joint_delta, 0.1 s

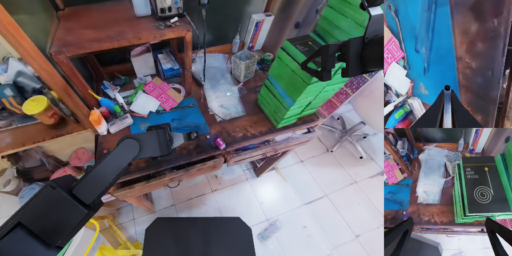R joints -21 36 4 -119 -44 -7 85, 554 -277 326, 69 22 -68, 30 -96 -1, 99. L joints 14 -22 -39 104 -1 -37 -78, 482 117 73, 48 3 -87, -86 -18 -48, 8. Torso joints 20. Base. Camera 218 27 581, 53 1 -85, 0 -100 -1

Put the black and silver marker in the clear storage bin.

L422442535572463557525492
